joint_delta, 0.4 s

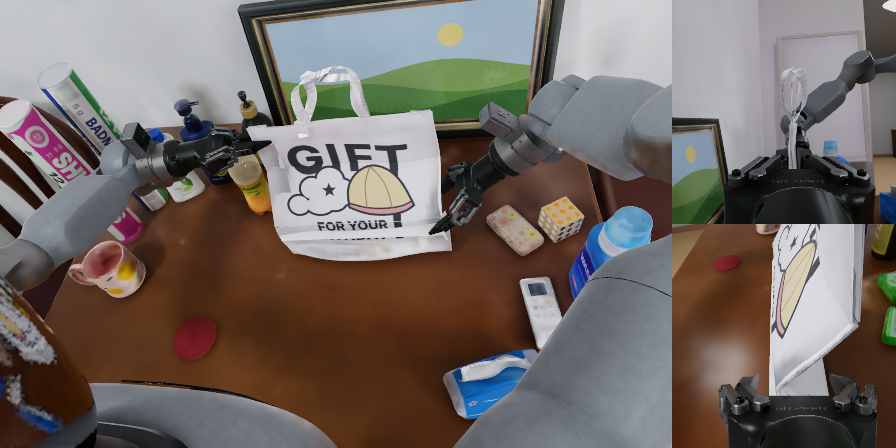R joints 27 58 -109 57 76 13 -63, 535 -153 104, -12 69 -72, 99 2 -14, 85. L joints 18 -45 29 -54 -75 -19 82, 561 118 296, 6 -99 15, -100 -7 -4, 11. Camera 3 -198 870, 54 24 -81, 13 -97 -20

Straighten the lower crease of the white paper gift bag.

R483496524512478492516459 L493502516503488496501489
